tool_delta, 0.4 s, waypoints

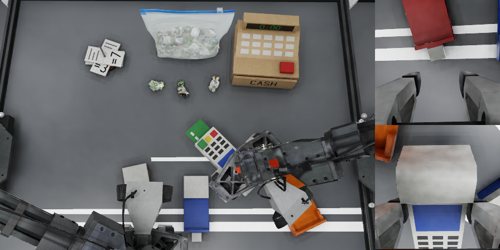R 95 776 135, -13 98 14, -72 1 -69, 55. L -87 747 4, -9 96 25, 99 10 -3, 39. Camera 826, -1 96 28, 100 1 0

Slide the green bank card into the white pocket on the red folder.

R499501497500499500459 L537507463496484542522
